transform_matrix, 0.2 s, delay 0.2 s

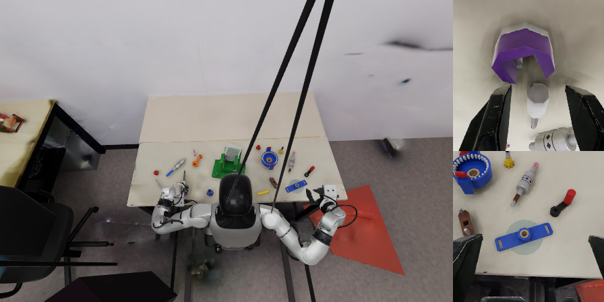R 128 -377 211, 81 9 -58, 11 -99 0, 82. L 205 291 15, 43 2 -90, -5 100 0, 40. Camera -179 24 1119, 49 2 -87, 1 -100 -1
right matrix: 0.574 0.105 0.812 0.128 0.058 -0.994 0.088 -0.377 0.817 -0.004 -0.577 0.211; gripper: 0.082
left matrix: -0.903 -0.048 0.427 0.205 -0.043 0.999 0.021 0.291 -0.428 0.000 -0.904 0.015; gripper: 0.040

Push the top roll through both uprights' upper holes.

right matrix: 0.574 0.106 0.812 0.128 0.058 -0.994 0.089 -0.376 0.817 -0.004 -0.577 0.211
left matrix: -0.902 -0.081 0.425 0.194 -0.093 0.996 -0.007 0.290 -0.422 -0.046 -0.905 0.049; gripper: 0.041
